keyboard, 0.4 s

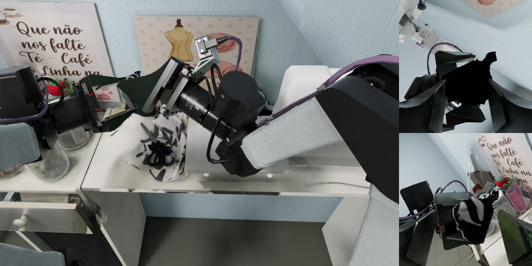R -118 296 423, -80 -31 52, 27 59 76, 87. L -142 321 424, 75 14 64, -29 -80 52, 54. Camera 558, -1 71 70, 100 1 0

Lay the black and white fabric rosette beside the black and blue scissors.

R> a1 w1 L> x40
